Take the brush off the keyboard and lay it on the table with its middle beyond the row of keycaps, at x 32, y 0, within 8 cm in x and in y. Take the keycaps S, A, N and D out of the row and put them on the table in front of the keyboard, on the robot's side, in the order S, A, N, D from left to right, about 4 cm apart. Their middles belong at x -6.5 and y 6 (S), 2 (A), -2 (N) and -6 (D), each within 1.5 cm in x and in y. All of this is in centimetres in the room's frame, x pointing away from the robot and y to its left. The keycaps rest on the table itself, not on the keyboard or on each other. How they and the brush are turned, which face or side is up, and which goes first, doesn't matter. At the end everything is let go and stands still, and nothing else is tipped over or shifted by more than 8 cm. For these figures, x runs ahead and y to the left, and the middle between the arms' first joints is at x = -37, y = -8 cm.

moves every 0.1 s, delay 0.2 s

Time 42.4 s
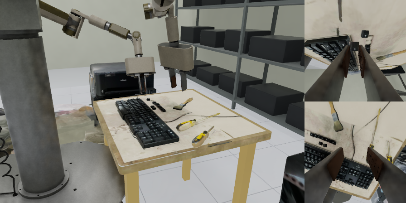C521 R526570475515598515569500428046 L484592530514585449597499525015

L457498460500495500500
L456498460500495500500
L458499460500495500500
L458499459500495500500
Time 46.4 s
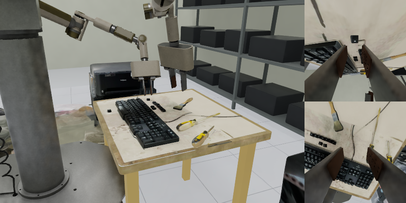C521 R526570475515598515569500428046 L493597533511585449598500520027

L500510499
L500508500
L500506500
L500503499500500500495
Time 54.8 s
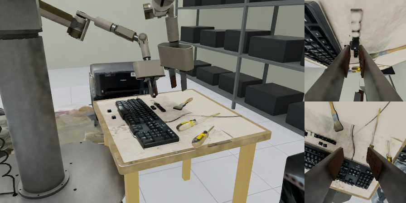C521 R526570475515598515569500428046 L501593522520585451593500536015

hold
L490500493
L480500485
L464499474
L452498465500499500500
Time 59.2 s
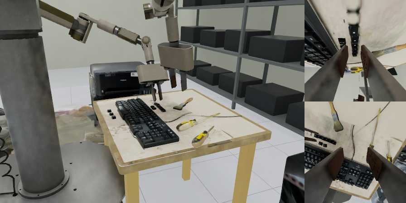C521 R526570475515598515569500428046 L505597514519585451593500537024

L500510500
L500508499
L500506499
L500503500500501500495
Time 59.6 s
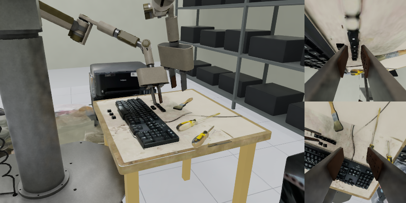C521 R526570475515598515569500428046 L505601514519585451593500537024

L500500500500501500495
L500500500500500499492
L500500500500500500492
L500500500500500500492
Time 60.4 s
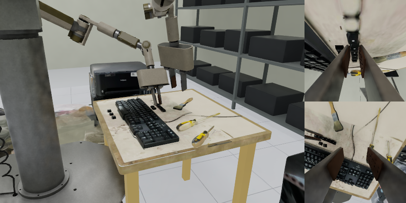C521 R526570475515598515569500428046 L505603513519585451593500536016

L500477501
L500471501
L501481501
L501495501
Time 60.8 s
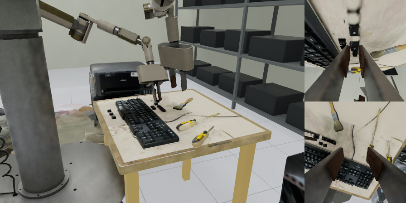C521 R526570475515598515569500428046 L505596513519585451593500536016

hold
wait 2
L490500499
L481499497
L464499496500499500500
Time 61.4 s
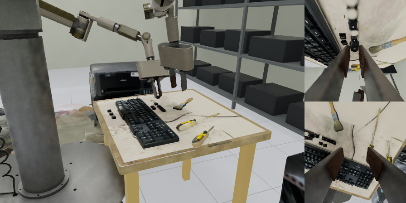C521 R526570475515598515569500428046 L504592514519585451593499536016

L452499494
L445499494500499500500
L443499493
L441499493500499500500
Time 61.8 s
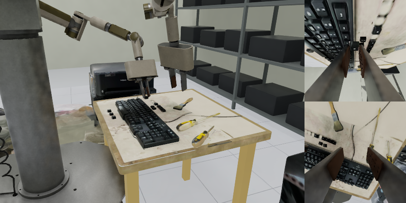C521 R526570475515598515569500428046 L488592511520585451593500537016

L441499493
L442499493
L443499493500499500500
L454508495
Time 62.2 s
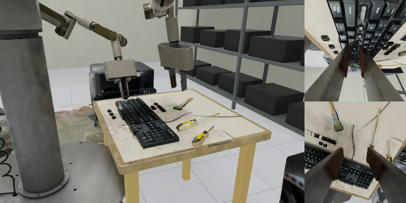C521 R526570475515598515569500428046 L464591507521585451592500538016

L464517496
L479524498
L491527499
L497519500
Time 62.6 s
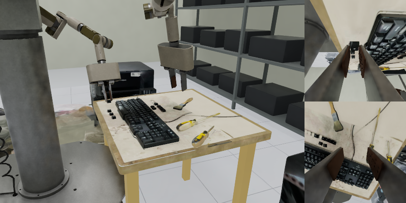C521 R526570475515598515569500428046 L446596504521585451592500539016

L499510499
L500504499500499500514
L500501500500499500511
hold
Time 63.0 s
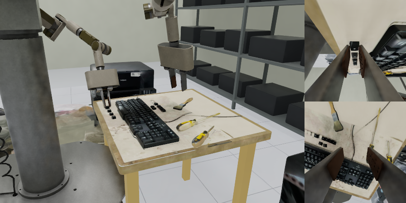C521 R526570475515598515569500428046 L445602504521585451592500540020

hold
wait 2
L500487500
L499474501
L497458514507500502520
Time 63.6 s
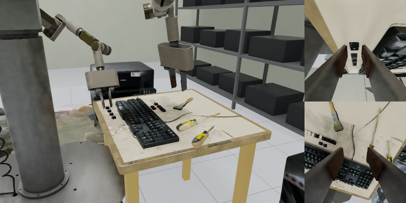C521 R526570475515598515569500428046 L445602504522585451592500540027

L494447526514500506520
L498456524514501504518
L499470518511501502512
L499485509505500501500
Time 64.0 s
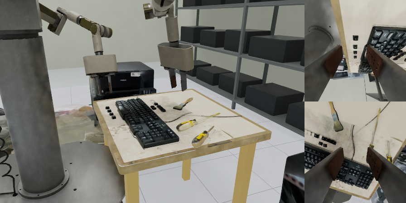C521 R526570475515598515569500428046 L442584510516591462592501540051

L501495502
hold
hold
hold
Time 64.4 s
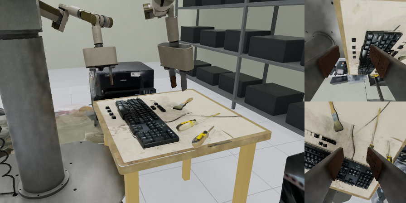C521 R526570475515598515569500428046 L442579514514594469592499540059

hold
hold
hold
hold
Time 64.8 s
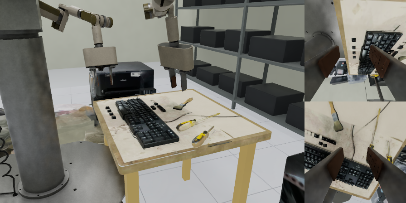C521 R526570475515598515569500428046 L442579514514594469592499540059

hold
hold
hold
hold
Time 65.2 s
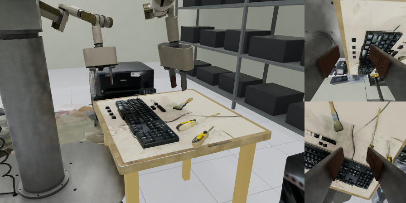C521 R526570475515598515569500428046 L442579514514594469592499540059

hold
hold
hold
hold
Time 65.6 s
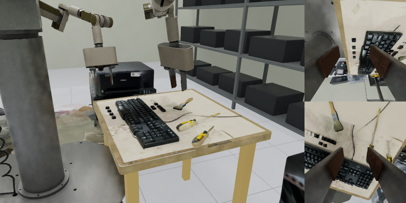C521 R526570475515598515569500428046 L442579514514594469592499540059

done
